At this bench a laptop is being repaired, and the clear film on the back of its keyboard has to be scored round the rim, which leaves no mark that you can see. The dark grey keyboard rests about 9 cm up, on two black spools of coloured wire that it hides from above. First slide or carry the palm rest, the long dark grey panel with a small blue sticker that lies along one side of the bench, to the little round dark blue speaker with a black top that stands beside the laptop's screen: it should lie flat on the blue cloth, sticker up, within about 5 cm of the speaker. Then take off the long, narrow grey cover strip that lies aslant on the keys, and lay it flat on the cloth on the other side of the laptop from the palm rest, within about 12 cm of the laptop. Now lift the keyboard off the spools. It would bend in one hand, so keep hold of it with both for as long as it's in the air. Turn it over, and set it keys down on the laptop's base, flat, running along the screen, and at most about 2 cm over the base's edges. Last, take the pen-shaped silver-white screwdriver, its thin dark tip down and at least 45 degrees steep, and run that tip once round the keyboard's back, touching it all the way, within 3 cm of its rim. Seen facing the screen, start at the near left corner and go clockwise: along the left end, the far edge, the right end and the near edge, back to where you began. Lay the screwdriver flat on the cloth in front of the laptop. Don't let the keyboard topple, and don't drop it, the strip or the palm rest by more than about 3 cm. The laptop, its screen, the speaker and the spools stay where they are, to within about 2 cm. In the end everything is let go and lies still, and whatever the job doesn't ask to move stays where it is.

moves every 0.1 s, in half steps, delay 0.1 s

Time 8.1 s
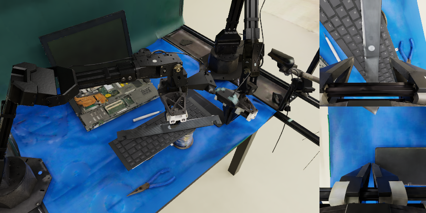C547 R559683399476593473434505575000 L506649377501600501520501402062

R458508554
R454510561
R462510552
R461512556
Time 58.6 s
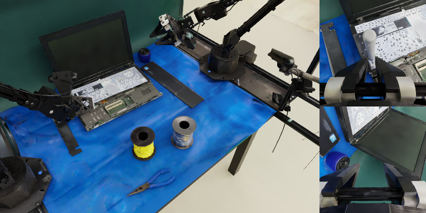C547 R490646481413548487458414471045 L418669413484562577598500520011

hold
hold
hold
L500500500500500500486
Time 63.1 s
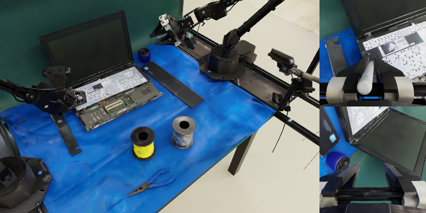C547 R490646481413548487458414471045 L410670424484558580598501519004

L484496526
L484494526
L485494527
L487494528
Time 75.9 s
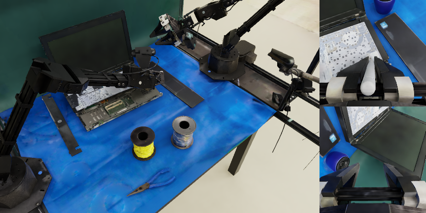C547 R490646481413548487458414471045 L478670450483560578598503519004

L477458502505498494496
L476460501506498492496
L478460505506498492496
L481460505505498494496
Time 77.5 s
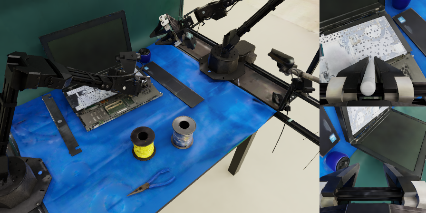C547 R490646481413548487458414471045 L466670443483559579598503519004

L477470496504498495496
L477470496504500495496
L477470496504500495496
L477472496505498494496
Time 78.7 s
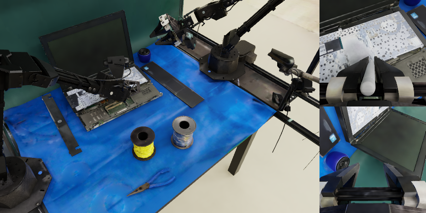C547 R490646481413548487458414471045 L457670437483559579598502520004

L477476494
L477478494504500495496
L477480494504500495496
L477478496504498495496
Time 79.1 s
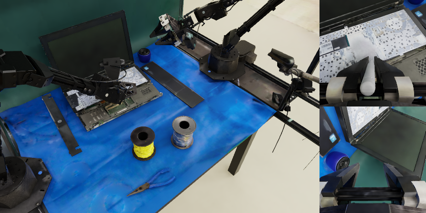C547 R490646481413548487458414471045 L453670434483559579598502519004

L478480498
L478480495
L477482494
L477482494
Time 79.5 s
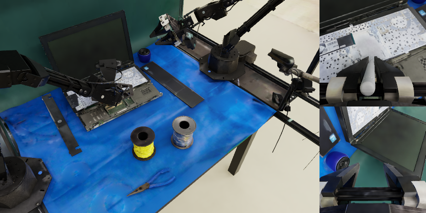C547 R490646481413548487458414471045 L450670432483559579598502520004

L477482494
L475482492
L475482495
L477484494
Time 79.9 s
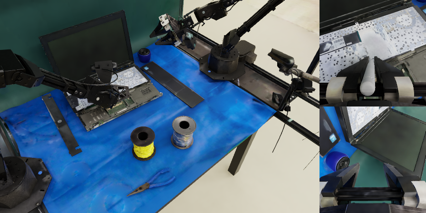C547 R490646481413548487458414471045 L447670430483559579598502520004

L477484494
L477484494
L478486495
L478484495
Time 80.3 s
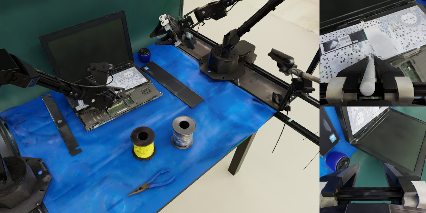C547 R490646481413548487458414471045 L444671428483559579598502520004

L475486492
L475486492
L475488492
L475488492
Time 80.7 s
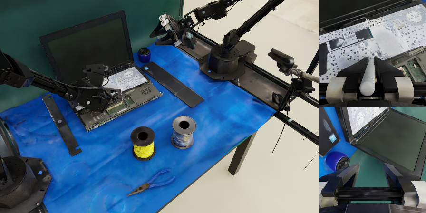C547 R490646481413548487458414471045 L440671426483559579598501520004

L475488492
L475486492
L476488491
L476488491
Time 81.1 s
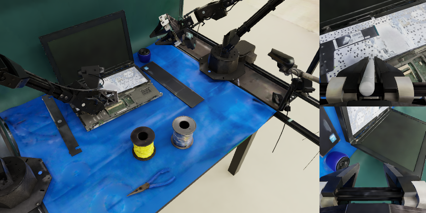C547 R490646481413548487458414471045 L437671424483559579598501520004

L480488493
L478490492
L478490492
L476490491
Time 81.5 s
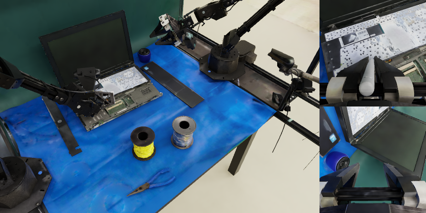C547 R490646481413548487458414471045 L435671422483559579598501520004

L475490492
L475490492
L475492492
L476492491
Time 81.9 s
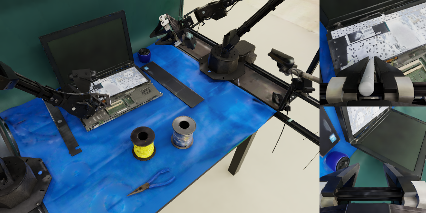C547 R490646481413548487458414471045 L431671420483558579598501520004

L475492490
L475492490
L478492492
L478492492
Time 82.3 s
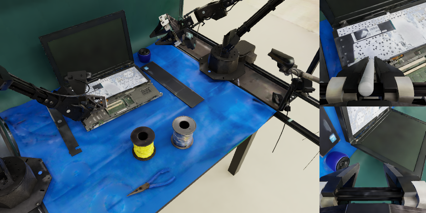C547 R490646481413548487458414471045 L428671417483558579598501520004

L476492491
L475494490
L475494490
L476494488
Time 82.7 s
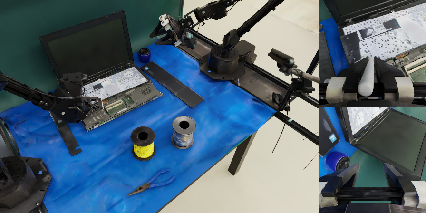C547 R490646481413548487458414471045 L425671415483558579598501520004

L475494490
L478494489
L481494492
L481494492
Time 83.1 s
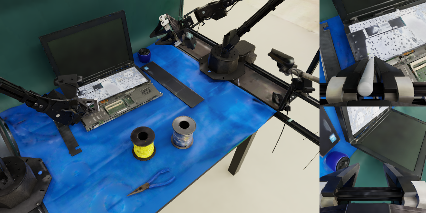C547 R490646481413548487458414471045 L422671413483558580598501520004

L478496489
L475496490
L475496490
L478496492
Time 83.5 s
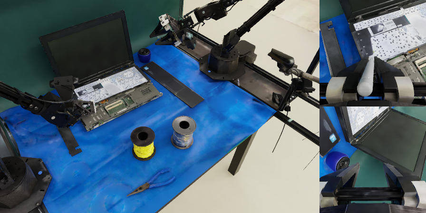C547 R490646481413548487458414471045 L418671411484558580598501520004

L486492501
L491490511
L493488515
L496486520
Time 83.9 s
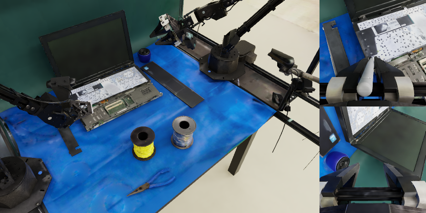C547 R490646481413548487458414471045 L417671411483559579598501520004

L499482523
L502482520
L504484517
L505486512
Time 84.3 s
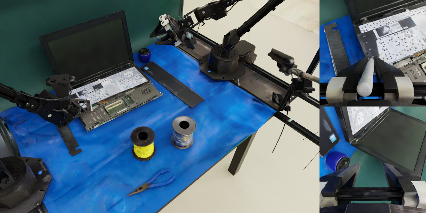C547 R490646481413548487458414471045 L416671413483559579598501521004

L504484511
L504486511
L504486511
L504488508
L502492504
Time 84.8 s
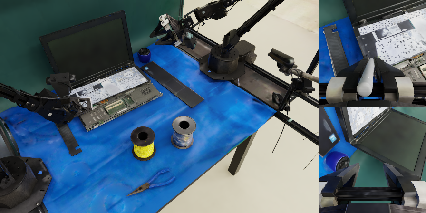C547 R490646481413548487458414471045 L416670414483559579598500521004

L500496503
hold
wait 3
L502498494491500498496
L506496489480502496496
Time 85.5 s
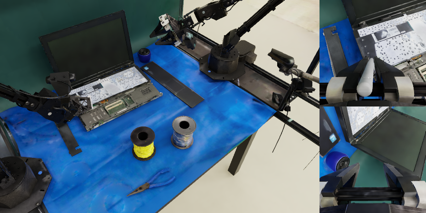C547 R490646481413548487458414471045 L416669414483559579598501520004

L508496491481500495496
L509496489481498492496
L509496486477498494496
L508496491482498493496
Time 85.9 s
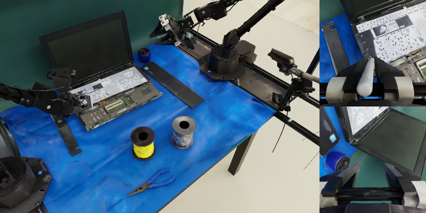C547 R490646481413548487458414471045 L418668412485569571598503518004

L504502495491496492496
L504508498497498495496
L503512500
L503516500
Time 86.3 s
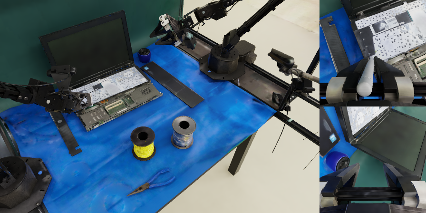C547 R490646481413548487458414471045 L418668412487572568598500519004

L501520498
L498524496
L499524494
L498526493
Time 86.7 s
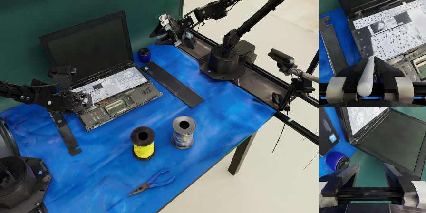C547 R490646481413548487458414471045 L419669413487571569598499519004

L496526492
L495526491
L495528491
L500500500500500500496
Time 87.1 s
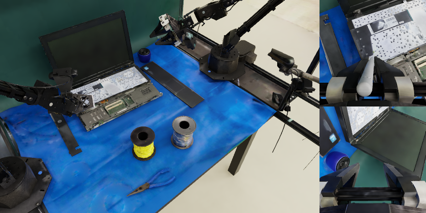C547 R490646481413548487458414471045 L419671413487571569598498519004

L500500500
hold
hold
hold
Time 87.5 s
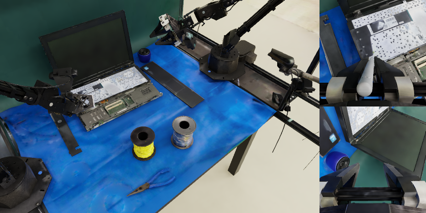C547 R490646481413548487458414471045 L419671413487571569598499519004

L500500500501500498514
L500502500501498498511
L498502499500500500508
hold
L500504497
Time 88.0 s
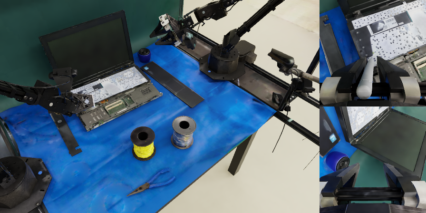C547 R490646481413548487458414471045 L419671413487571570598498520015

hold
L498496499502500501500
L498488499503500503500
L498484499503498503500
L501478498506500502500
L506478499506500502500
L507476501506502502500
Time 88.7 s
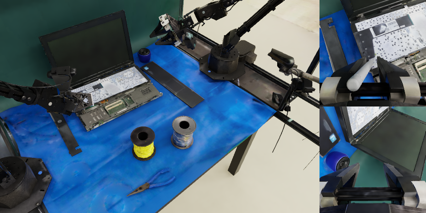C547 R490646481413548487458414471045 L418668413485569571598499521015

L507484501
L506488502
L507492501
L506494502
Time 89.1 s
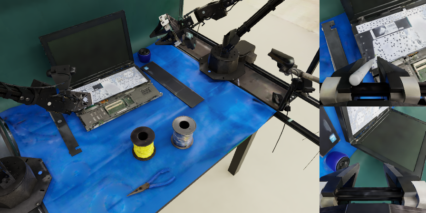C547 R490646481413548487458414471045 L418667413484568572598500521015

L506494502
L506494502
L506494502
L504496501
L504498501
hold
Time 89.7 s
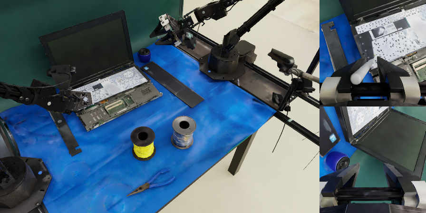C547 R490646481413548487458414471045 L418666413485568572598500520015

hold
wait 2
L500500500500498500485
L500500500500498500485
L500500500500500500494
